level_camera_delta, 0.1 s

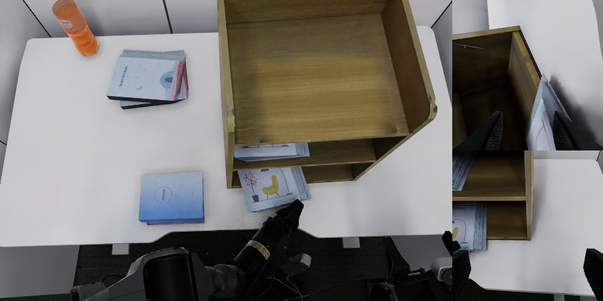R 329 698 66, -9 50 86, 100 2 10, 99. L 140 891 157, 61 38 70, -35 92 -19, 42. Camera 957, -2 95 32, 100 2 0

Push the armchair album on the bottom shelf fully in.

R500500500 L497508496498501502501
